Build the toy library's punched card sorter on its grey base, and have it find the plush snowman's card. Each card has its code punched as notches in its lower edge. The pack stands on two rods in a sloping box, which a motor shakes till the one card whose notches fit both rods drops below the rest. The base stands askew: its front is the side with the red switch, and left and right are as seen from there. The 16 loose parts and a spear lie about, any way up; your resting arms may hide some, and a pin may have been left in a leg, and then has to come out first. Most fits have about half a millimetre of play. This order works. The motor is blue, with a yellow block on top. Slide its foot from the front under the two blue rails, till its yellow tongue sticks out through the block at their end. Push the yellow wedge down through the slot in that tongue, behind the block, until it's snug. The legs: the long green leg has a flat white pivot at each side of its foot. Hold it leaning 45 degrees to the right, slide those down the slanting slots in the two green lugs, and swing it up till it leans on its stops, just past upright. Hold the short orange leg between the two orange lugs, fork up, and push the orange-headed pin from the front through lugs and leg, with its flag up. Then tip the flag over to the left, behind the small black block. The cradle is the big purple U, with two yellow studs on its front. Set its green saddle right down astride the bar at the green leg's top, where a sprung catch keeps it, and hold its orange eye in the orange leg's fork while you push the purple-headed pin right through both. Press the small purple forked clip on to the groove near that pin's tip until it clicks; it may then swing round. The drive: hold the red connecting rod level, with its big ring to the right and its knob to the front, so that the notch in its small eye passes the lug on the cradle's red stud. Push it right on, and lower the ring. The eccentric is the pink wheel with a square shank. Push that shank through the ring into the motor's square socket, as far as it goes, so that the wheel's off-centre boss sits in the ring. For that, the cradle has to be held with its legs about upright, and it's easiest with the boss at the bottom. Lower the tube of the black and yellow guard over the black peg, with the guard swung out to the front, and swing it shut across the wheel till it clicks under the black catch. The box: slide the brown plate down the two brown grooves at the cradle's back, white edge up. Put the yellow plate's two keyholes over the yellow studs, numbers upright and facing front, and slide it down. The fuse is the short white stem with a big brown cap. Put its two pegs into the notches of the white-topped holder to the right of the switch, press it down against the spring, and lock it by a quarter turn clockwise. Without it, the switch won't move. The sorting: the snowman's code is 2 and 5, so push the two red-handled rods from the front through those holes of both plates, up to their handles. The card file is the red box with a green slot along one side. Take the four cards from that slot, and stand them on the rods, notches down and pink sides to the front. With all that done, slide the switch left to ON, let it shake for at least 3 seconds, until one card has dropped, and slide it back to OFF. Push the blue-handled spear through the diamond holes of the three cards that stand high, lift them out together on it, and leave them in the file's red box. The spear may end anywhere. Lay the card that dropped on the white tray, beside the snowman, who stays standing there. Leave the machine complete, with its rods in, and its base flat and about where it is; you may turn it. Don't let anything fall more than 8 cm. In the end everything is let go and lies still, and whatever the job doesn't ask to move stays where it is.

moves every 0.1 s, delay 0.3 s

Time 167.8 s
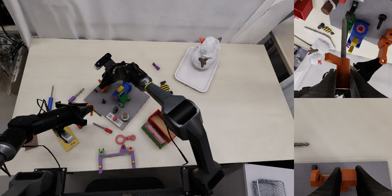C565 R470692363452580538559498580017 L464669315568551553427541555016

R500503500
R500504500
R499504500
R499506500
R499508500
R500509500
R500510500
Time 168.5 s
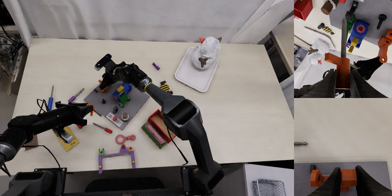C565 R470693363452579538559496581017 L464669315568551553427541555016

R501511500
R501510501
R500507501
R500504501
hold
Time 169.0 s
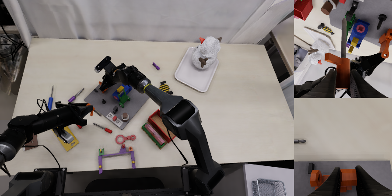C565 R470697363453579538558495581017 L464669315568551553427541555016

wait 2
L497503499501501503490
L495505499502502506490
L490511498503504512490
L486515498504505517490
L480517499506506522490
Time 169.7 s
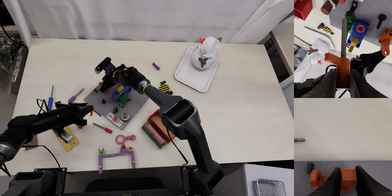C565 R470698363453579539558495581017 L463670314567552552427540555016

L477517500507506524490
L475515500509507525490
L475514501509507525490
L474511503509508525490
L473510504510508525490
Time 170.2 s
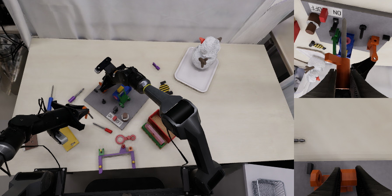C565 R470698363452579538559496581017 L456677313555567551424514564016

L472507506510508525490
L472505507511509525490
L472503508511508525490
L472501509511509525490
L471498511511509525490
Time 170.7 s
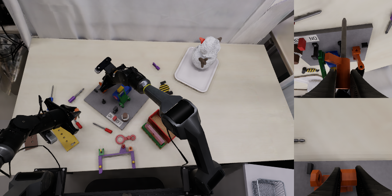C565 R470698363452579538559496581017 L446681314538576552432484572016

L472496512511509525490
L473493513512510525490
L473492514512510525490
L474490515512510525490
L475489516512510525490
